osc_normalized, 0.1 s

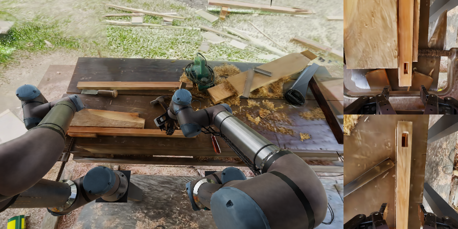R 295 2 113, 1 21 -98, -100 3 0, 61. L 312 642 109, 0 20 -98, -100 4 0, 62. Camera -109 -12 970, 50 -1 -87, 0 -100 1

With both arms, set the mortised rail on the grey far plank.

[-0.002, -0.010, -0.042, 0.000, 0.000, 0.000, -0.39, -0.002, -0.002, -0.045, 0.000, 0.000, 0.000, -0.41]
